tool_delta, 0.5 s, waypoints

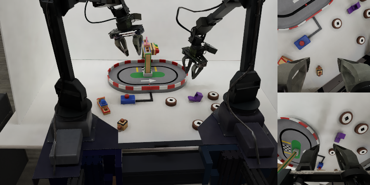R 245 597 1090, -6 100 4, 41 6 -91, 47. L -23 453 995, 29 95 -7, 83 -29 -48, 55. Camera 713, 0 55 84, 100 0 0

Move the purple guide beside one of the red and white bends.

R509579543495496539501 L500500500500500500501
